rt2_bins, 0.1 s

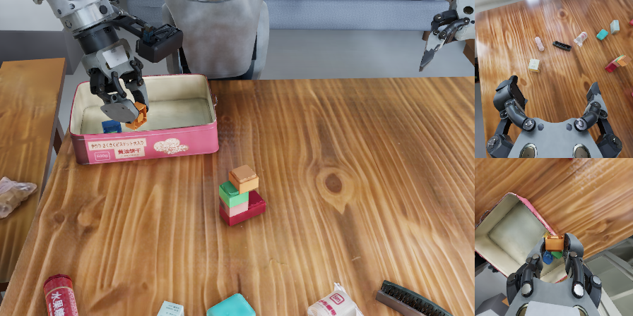R 346 -126 99, 26 36 -90, 84 -54 2, 33. L 457 343 215, 78 -22 -59, -29 -96 -2, 121. Camera 992 -11 524, -78 6 -63, 6 100 1

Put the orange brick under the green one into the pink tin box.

0 119 124 128 127 128 137 216 128 128 128 128 128 128 0
